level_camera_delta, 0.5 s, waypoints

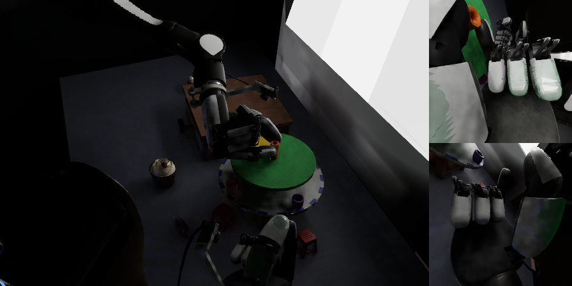R 109 518 426, 69 -61 39, -42 -78 -46, 28, tips 30 101 70, 32 47 74, 19 75 5, 35 73 -7, 50 72 -24. L 108 510 610, 69 69 -21, -34 6 -94, 14, tips 39 -97 65, 37 -57 67, 19 -76 8, 34 -74 -5, 46 -74 -24. Camera 667, 0 64 77, 100 0 0

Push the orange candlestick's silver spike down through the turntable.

R500500500499500500506t500499500i500502499 L500510500501500501486t500500500
